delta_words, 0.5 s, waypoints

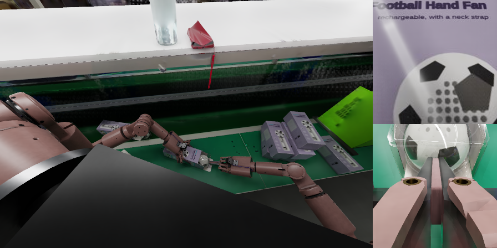R 133 636 224, -77 57 29, 35 0 94, 0. L 28 655 267, 66 72 -24, -34 0 -94, 78. Base. Head 19 53. Camera 681, 0 79 61, 100 1 0

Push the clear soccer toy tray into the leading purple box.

R right 10 up 3 near 5 tipaway 0 L right 2 up 3 near 1 tipaway 0 close 4 B500500500 E499500
